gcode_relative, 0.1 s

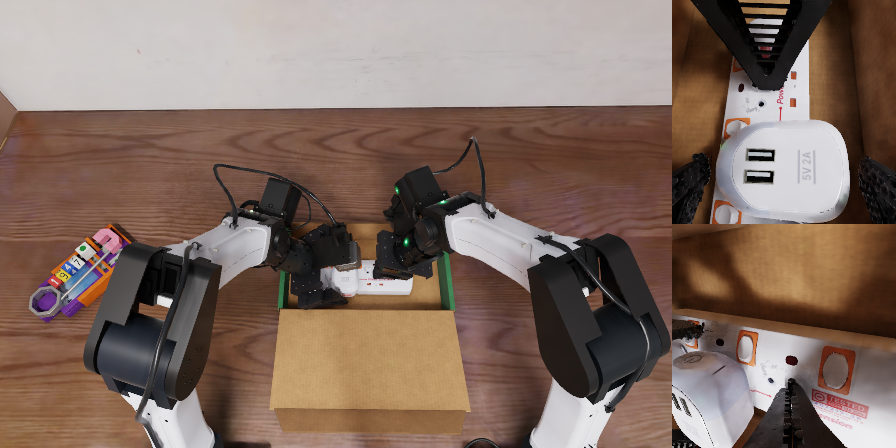R 328 -30 43, 2 47 -88, -3 -88 -47, 0. L 316 39 48, -1 -68 -74, -100 0 1, 88. Camera -13 41 818, 50 1 -87, 0 -100 -1

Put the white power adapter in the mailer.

T1 G91 G1 X-0.3 Y-0.4 Z-1.1 A-0.3 B0.1 C-0.1 S0.0
T2 G91 G1 X0.4 Y0.5 Z0.3 A0.0 B0.0 C0.0 S83.6
